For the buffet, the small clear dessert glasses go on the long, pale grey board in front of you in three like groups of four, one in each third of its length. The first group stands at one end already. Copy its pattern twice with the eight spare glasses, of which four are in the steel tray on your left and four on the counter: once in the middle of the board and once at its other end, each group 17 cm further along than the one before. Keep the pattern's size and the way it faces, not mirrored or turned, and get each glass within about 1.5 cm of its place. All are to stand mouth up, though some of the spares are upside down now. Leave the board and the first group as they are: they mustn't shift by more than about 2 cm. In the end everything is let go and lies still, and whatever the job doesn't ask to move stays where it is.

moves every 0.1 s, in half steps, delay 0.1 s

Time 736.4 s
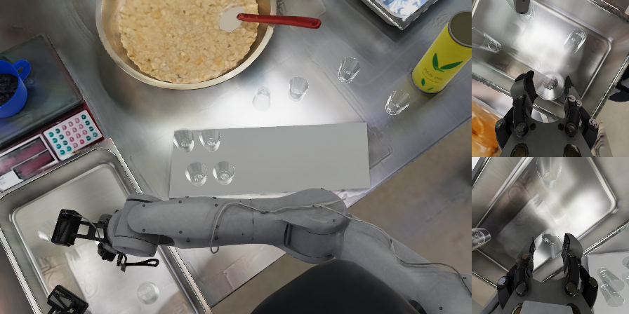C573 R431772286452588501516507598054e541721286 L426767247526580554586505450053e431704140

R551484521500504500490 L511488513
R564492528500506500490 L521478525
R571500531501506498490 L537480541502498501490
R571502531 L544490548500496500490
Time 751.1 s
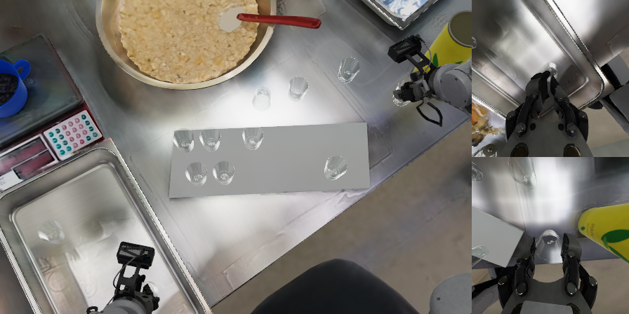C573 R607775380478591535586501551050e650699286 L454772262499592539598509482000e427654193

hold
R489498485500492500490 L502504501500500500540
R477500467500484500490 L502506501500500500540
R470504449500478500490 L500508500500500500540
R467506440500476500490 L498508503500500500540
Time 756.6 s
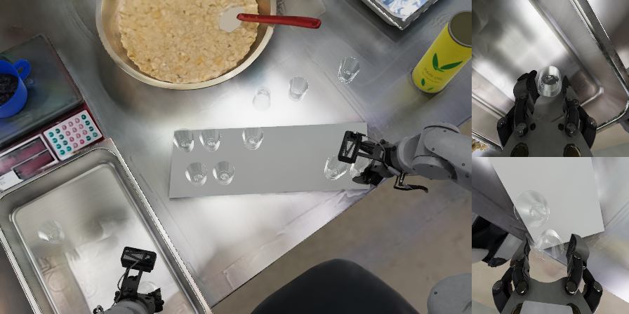C573 R579788333460591513533501594075e656692277 L453788261499592539598508482044e424664203

R500496500
R500492500
R500476500
R500462500
R499448502 L503472502
R499444502 L505444503
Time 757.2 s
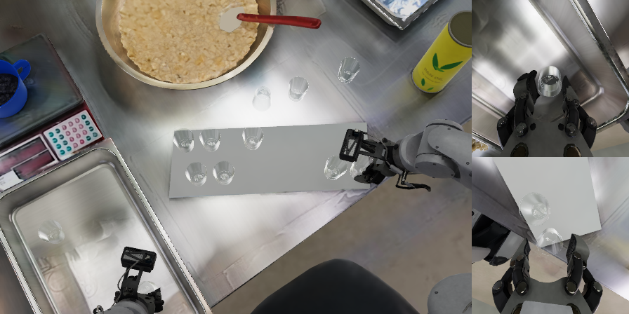C573 R579784333460591512533502594075e656691276 L453787261499592539598508482044e424663202

R498438503 L508418506
R499436504 L505408506
R499458504 L503440507
R499482504 L501476506e498496479
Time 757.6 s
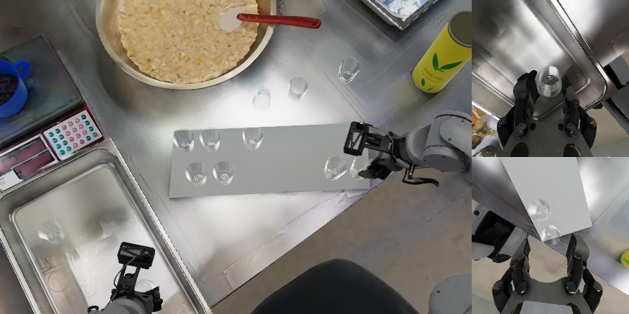C573 R579773333460591512533502594075e658689273 L454773262499592539598508482044e426655195

Le494508491
hold
hold
hold
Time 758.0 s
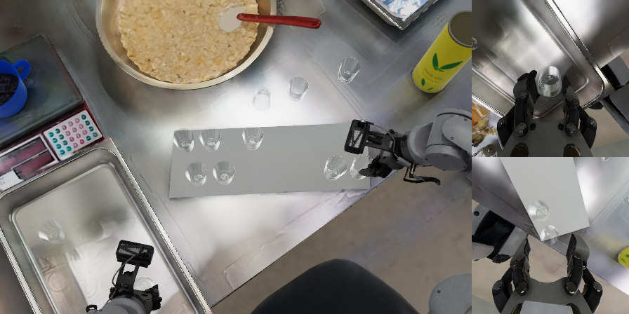C573 R579772333460591513533501594075e658688273 L454772262499592539598508482044e426655192

R485494497494500508506 L509486509504500491490
R471488492486502517506 L519470518507498483490
R460484494483504524500 L524464532511494474490
R455482495480506528500 L531468539516494467490
R453482494478506528500 L530474541517494466490
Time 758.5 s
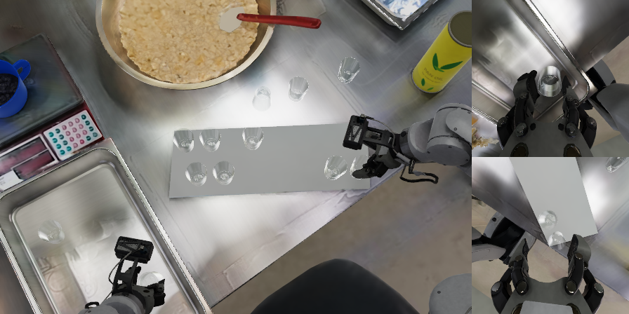C573 R572769331449586504534516593081e657690274 L459767266512589544598495483044e424657188

R451482493479504527500 L531480539514494466490
R451484493479504527500 L531480539514492466490
R450484491478506528500 L531480539515492464490e484542488
R451484493478506528500 L532482538515494464490e485542494
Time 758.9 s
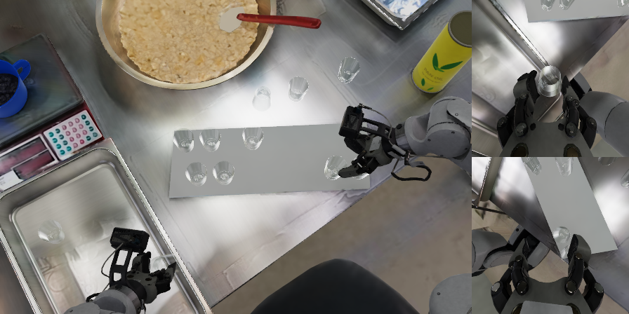C573 R562764329432573494531537588081e656692277 L466762274531578554595472485044e421663184

R453486491478504528500 L531484536515494464490
R454486489478506528500 L532484538515494464490
R454486489478506528500 L531486536513492465490
R452486488478504528500 L531486536513494465490
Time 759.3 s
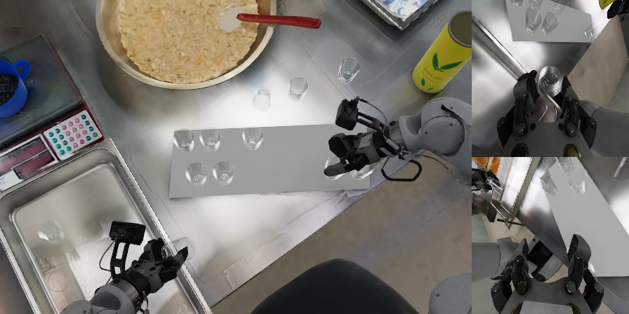C573 R552759327418556486525556579081e654696281 L473758282547561564585450484044e419670185

R452488488476504527500 L533486536514494466490
R452488488476504527500 L533486536514494466490
R454488489478504528500 L536486535513496465490
R452488488478506528500 L535486537513496465490
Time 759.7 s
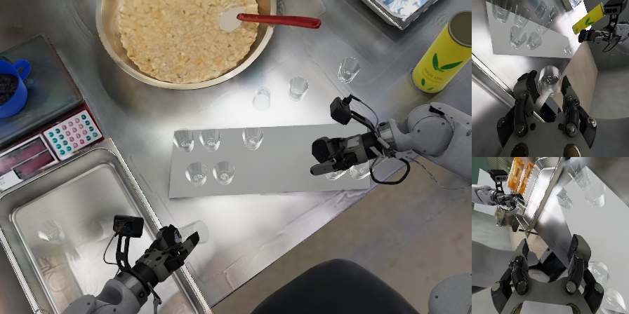C573 R542754325408535481513572568081e651700285 L480754289557540572571432481044e418677190

R452488488476506527500 L535486537514494466490
R450488487476504527500 L535488537514494466490
R452488488476504527500 L536488535513496465490
R450488487476504527500 L539488538513496465490e521530574
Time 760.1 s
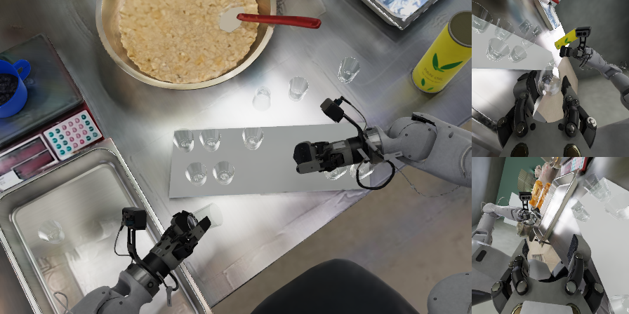C573 R533749324402512481500583556081e647705288 L487750296562517577553419475044e419685199

R449488486476504527500 L541486539513494465490e528530581
R448488483480504525500 L543492536512496469490
R453492484483502520500 L538494532511498474490
R462494485486502517500e480542503 L532494528508498479490e530526555
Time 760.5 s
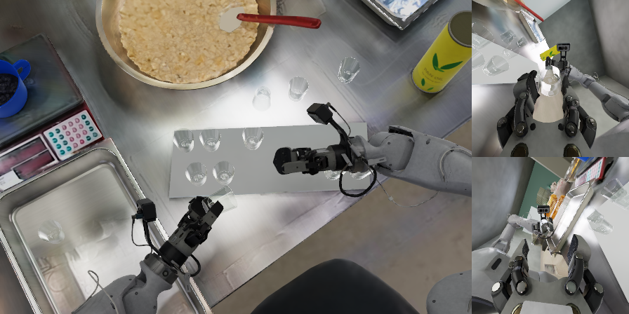C573 R523745321402491484485589544081e642712292 L494746304560494580534411468044e423692212

R468500487490502510500e486538500 L528496522505498486490e531506554
R475502487494500505500 L526500516502500494490
R479502488496500502500 L520498514503500495490
R481500492496500502500 L514498512
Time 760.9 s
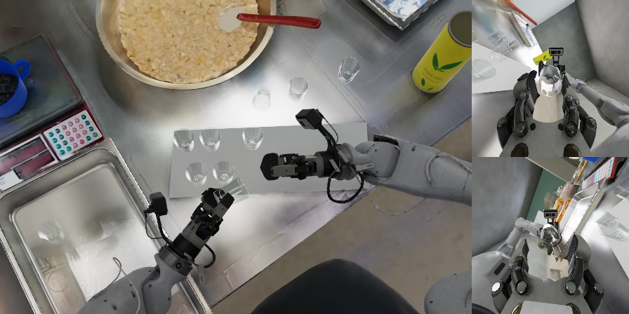C573 R517744319402484486479590539081e640717292 L499746308558486580526410465044e427695220

R484500491 L515498510502500497490e523490533
R486500492498500503500 L513496509e523484536
R486500492 L516500509501502498490
R486502492 L510498510
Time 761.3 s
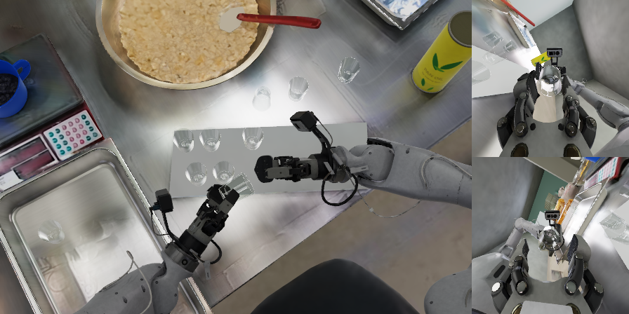C573 R514744318403482486478590537081e638719293 L502745309558483580524410464044e431694225

R490502493e497516493 L507500507500498497490
R495502497e500514493 L504498505e511494515
Le510492514
R500504497
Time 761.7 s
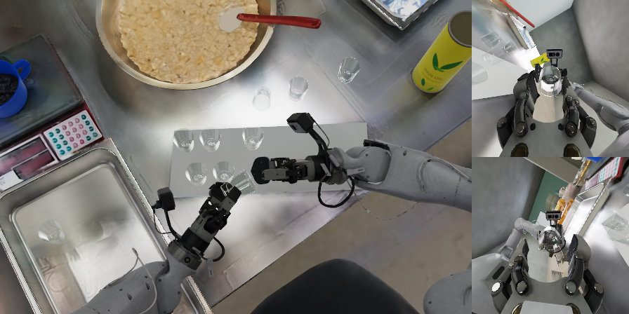C573 R513744317403481486477590537081e638721292 L503745311557483580523410464044e432694227

hold
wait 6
R487500494
R476500488
R474498484
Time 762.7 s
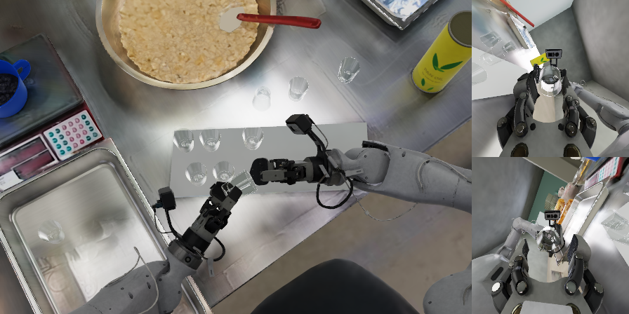C573 R511744316403482486478590537081e637721292 L503745311557483580523410464044e433694227

R479498488
R485498490
R487498491
R487500491
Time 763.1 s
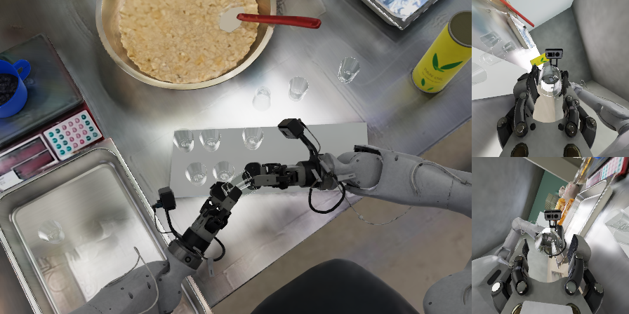C573 R508744314403482486478590537081e636723293 L503745311557483580523410464044e433694227

R486500492e495516494
R486500492e495518494
R492498494
R498500496
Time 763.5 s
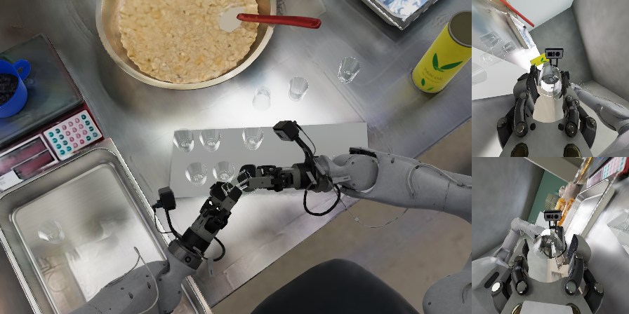C573 R505744313403482486478590537081e635726292 L503745311557483580523410464044e433694227

hold
hold
hold
R500498500499500502460
R500498500499500502460
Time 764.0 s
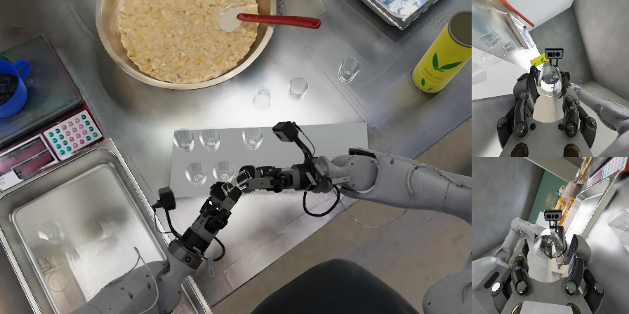C573 R505744312403481486477590537075e635726292 L503745311557483580523410464044e433694227

R500500500500500500460
R499500502500502500460
R499500502500502500460
R500500500500500500460
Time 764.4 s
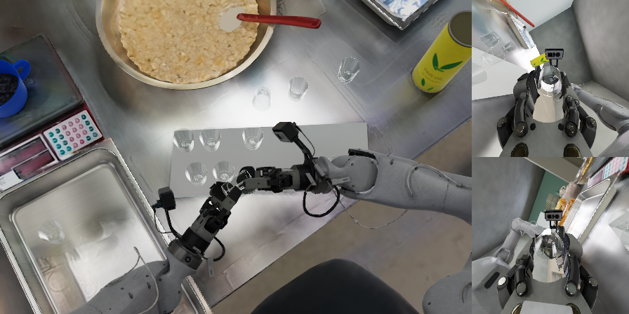C573 R505744312403481486477590537053e635726292 L503745311557483580523410464044e433694227

L501502498500502500533
L501500498500502500533
L500502500500500500529
L499502502502500501510
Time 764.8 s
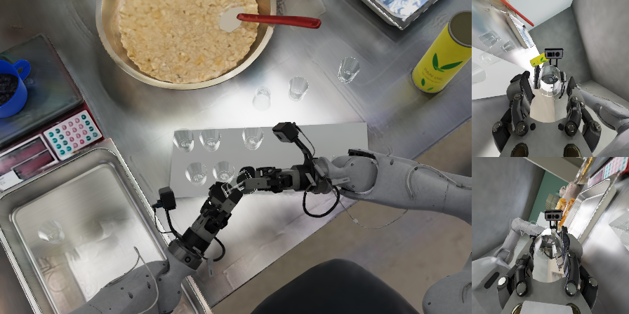C573 R505744312403481486477590537053e635726292 L503745311558482580522409464070e433694227

hold
hold
hold
hold
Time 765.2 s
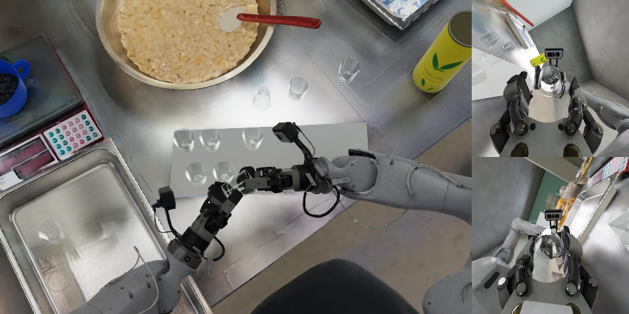C573 R505744312403481486477590537053e635726292 L503745311558482580523410463076e433694228

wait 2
R515502513502500497490 L502500501
R530506524506498492490
R534512539514498480490 Le509490511
R530514544521498473490 Le511488513
R526512543525496471490 L502500501
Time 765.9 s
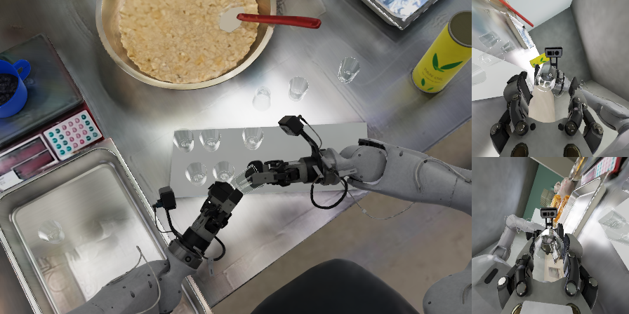C573 R510746317402491483485590542053e637722292 L503745311558482580522410463076e433693229

R523514541525496471490
R518512540525496471490 L500500503
R517512539525496471490
R515510538524496473490
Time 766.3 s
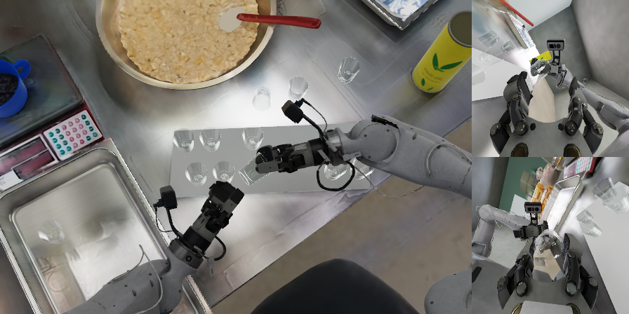C573 R514751324403516480502583556053e638717294 L504745311558482579523410463076e434693230

R515512538524496473490 L499500502
R513512536524496470490 L500500503
R513510536524496470490 Le509492509
R510508534524496473490 Le509492509
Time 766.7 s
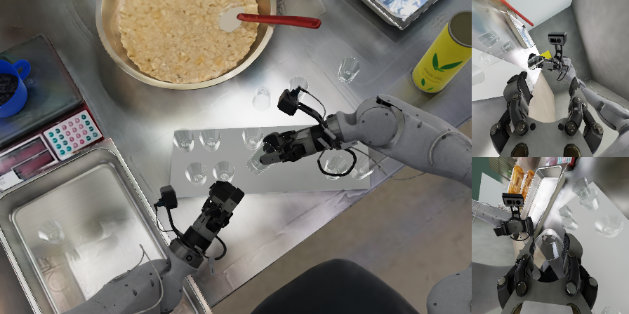C573 R517755331410540482517570569053e637714296 L504745311558482580523410463076e435693230

R510510534524496473490e485504511 L502500501
R511512533524494473490e482506512
R509510533523494475490
R510514534522496472490 L499498502
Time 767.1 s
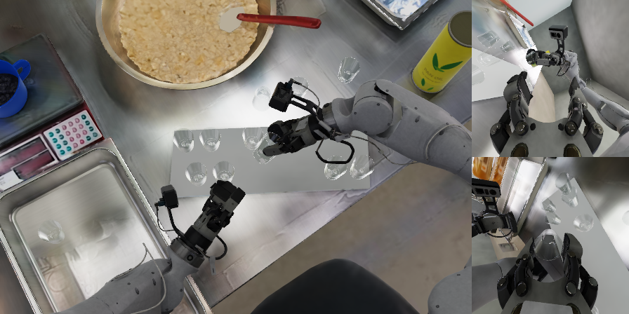C573 R520758337421560487527553581053e634714298 L504745311558482580523410463076e436692231

R510514534522496472490 L500498503
R510518531522494472490
R510522531522494472490
R510528531522494472490 L502500501
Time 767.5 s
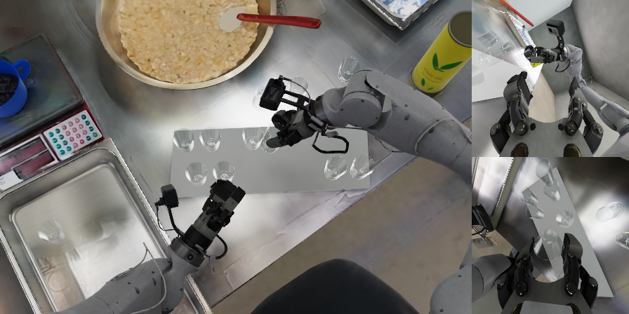C573 R524763345436577496533532589053e630714302 L504745312558482580523410463076e436692231

R510532531522494472490
R509544529521496473490
R509554526520496475490 L502500501
R507560515514496480490
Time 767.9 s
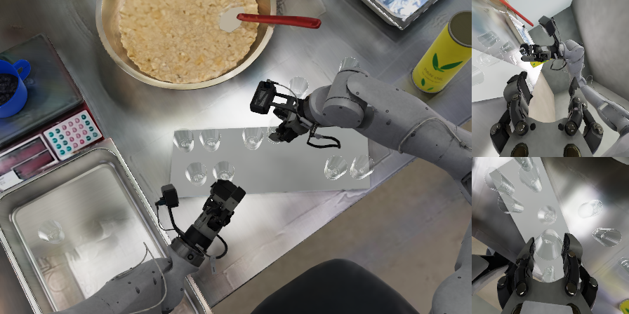C573 R526770352452588508534510593053e624714305 L504745312558482580523410463076e436692231

R501554508506496487490 L502500501
R501548506506498492490
R502540501 L502500501
R501534496
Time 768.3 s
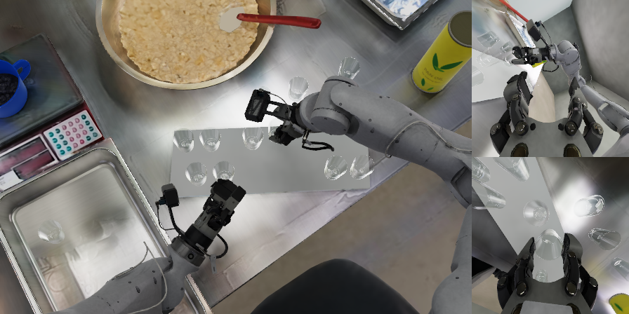C573 R527780354460591513533502594053e621716306 L505745312558482580523410463076e436692231

R501528498
R501522498
R500520497e495516497
R498518499e495516497
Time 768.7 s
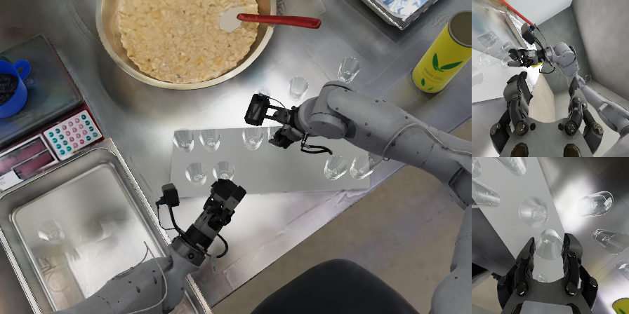C573 R527784354460591513533501594053e621718305 L505745312558482580523410463076e436692232

R500518497
R500516500 L502500501
R500512500
R498508499
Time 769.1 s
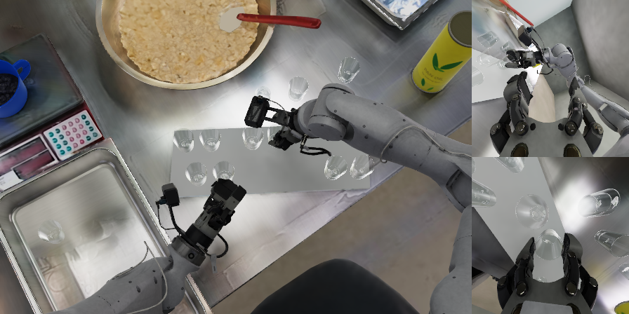C573 R527787354460591513533501594053e620719305 L505745312558482580523410463076e436692232

R500506497
R500504497
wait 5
R500500500500500500523
R500500500500500500523
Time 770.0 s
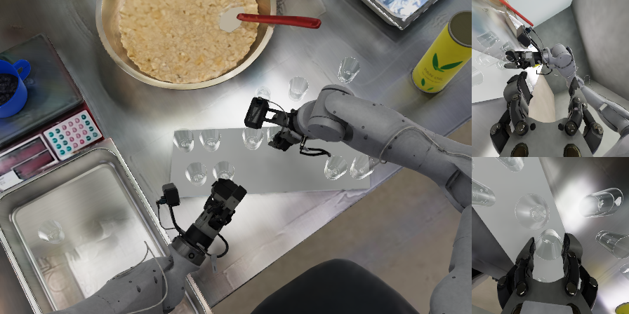C573 R527788354460591513533501594054e620720305 L505745312558482580523410463076e436692232

R500500500500500500520
hold
hold
hold
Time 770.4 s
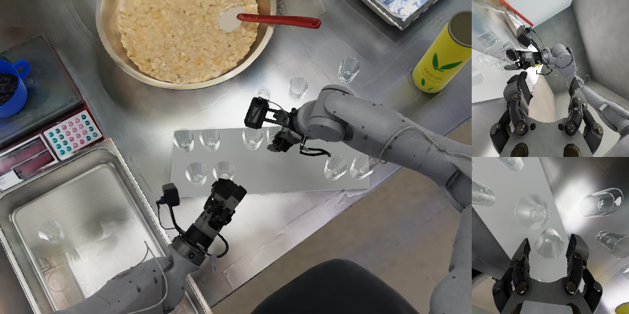C573 R527788354460591513533501594075e620719305 L505745312558482580523410463076e436692232

hold
R499474502
R499448502
R495430521500512500500
R491430537502524501500
R484454547502528501500
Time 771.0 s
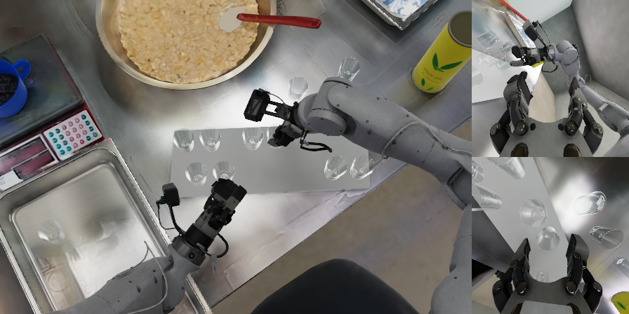C573 R527779356462591515539501592075e619718306 L505745312558482580523410463076e436692232

R483476549500530503500
R483496549500532500500
R483502549500534500500
R481508548500532500500
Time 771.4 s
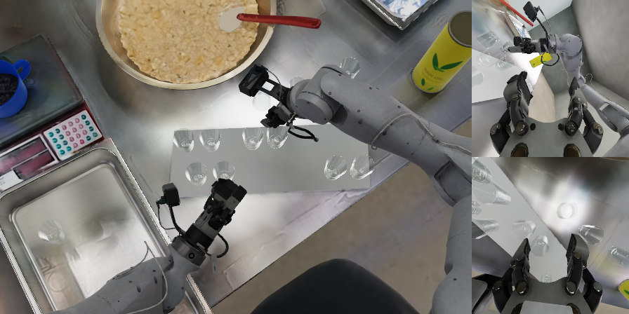C573 R525775366466591524559501581075e613717308 L505745312558482580523410463076e436692232

R483512549500532500500
R482514546499530502500
R482512539499526502500
R488510531500520500500
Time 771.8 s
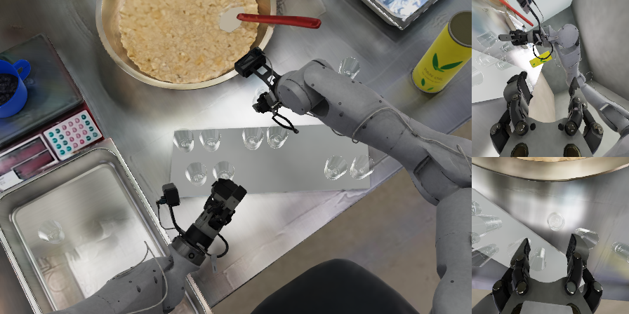C573 R522778376472591530575501566075e604719310 L505745312558482580523410463076e436692232

R489510522500516500500
R493512517500512500500
R494512515500510500500
R495510514500508500500
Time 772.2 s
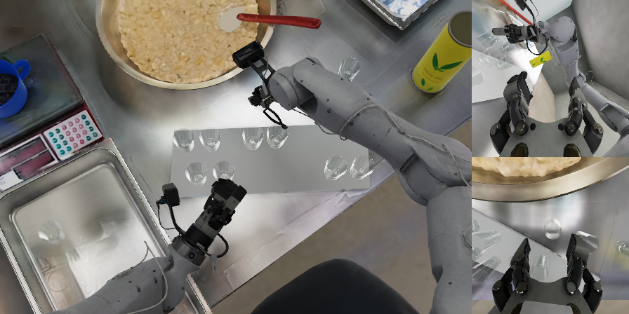C573 R520780380475591533582501557075e599719310 L505745312558482580523410463076e436692232

R495510511500506500500
R496510509500506500500
R497510510500508500500
R499508509500508500500
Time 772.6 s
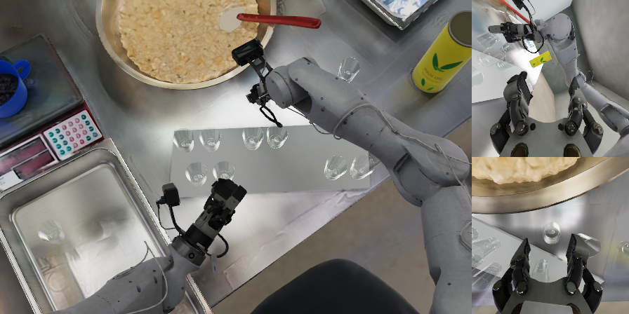C573 R519782383477591535585501553075e596720310 L505745312558482580523410463076e436692232

R498504506
hold
hold
hold
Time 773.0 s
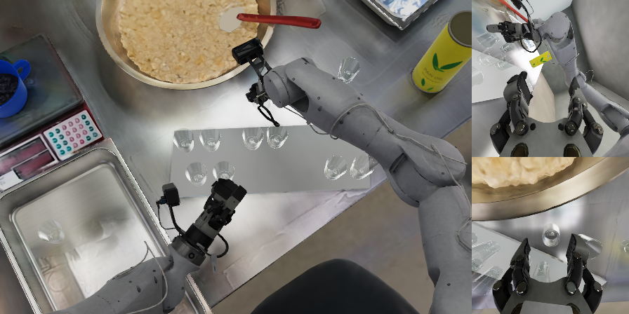C573 R519783383478591535586501551075e594720310 L505745312558482580523410463076e436692232

hold
R502514501
R502526501
R503532500
R503526500
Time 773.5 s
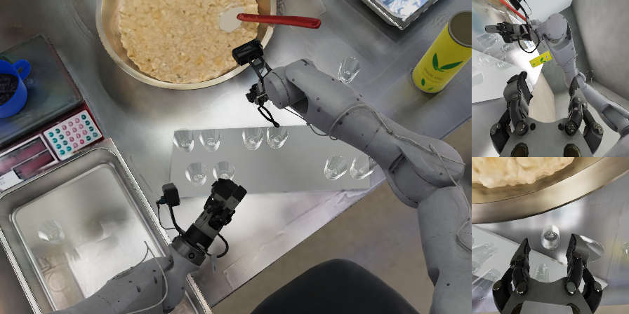C573 R519786384478591536586501551075e594721310 L505745312558482580523410463076e436692232

R503520500
R503518500
R501518498
R501518498
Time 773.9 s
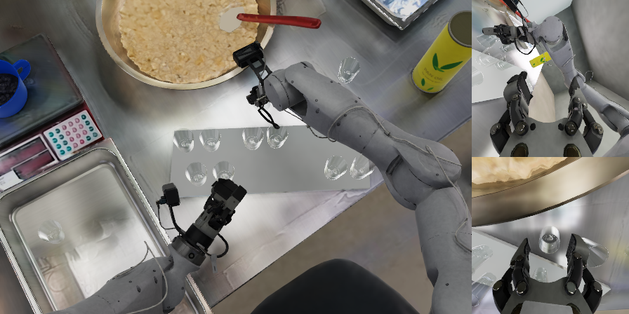C573 R520789385478591536586501551075e593722309 L505745312558482580523410463076e436692232

R501518498
R501514498
R500508497
hold
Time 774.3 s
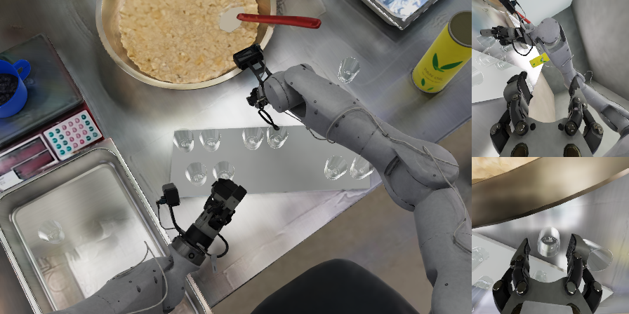C573 R520792385478591536586501551075e592723309 L505745312558482580523410463076e436692232

hold
hold
R501502498498500499460
R501502498498500499460
R501500498500498500460
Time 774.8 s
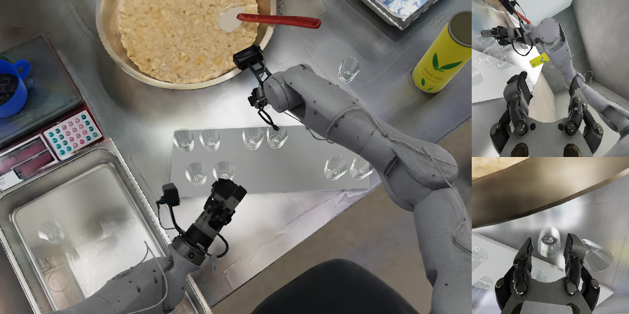C573 R520792384478591535586501551053e592723309 L505745312558482580523410463076e436692232

R500500500500498500460
R500500500500500500460
R500500500500502500460
R500500500500500500460
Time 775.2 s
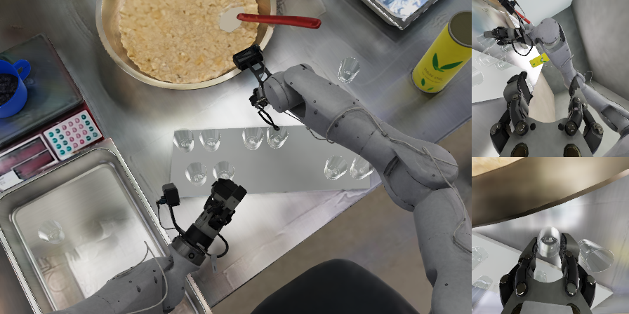C573 R520792384478591535586501551043e592723309 L505745312558482580523410463076e436692232

hold
hold
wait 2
R500472500
R500444500
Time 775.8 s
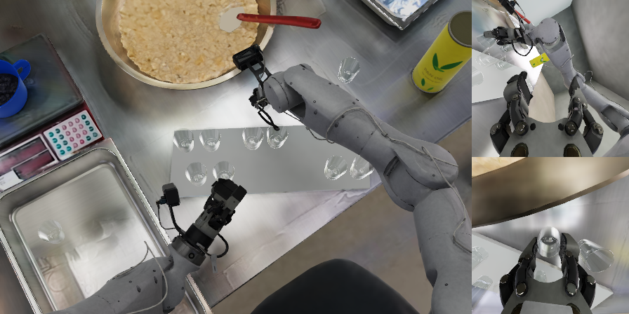C573 R520792384478591535586501551043e592723309 L505745312558482580523410463076e436692232

R498412503
R499402504
R498434506
R499472504
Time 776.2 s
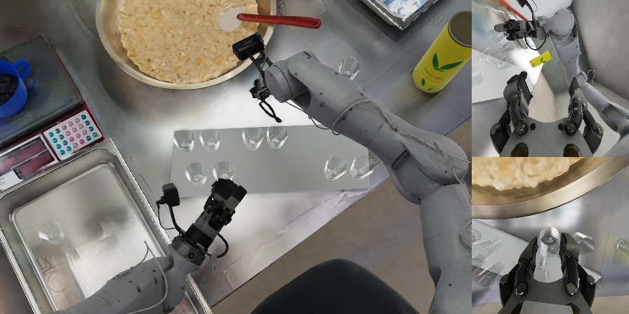C573 R520777384478591535586501551043e595718311 L505745312558482580523410463076e436692232

hold
hold
hold
R502494487496498509490 L502500501500500500506
R504488473493496520490 L502500501500500500506
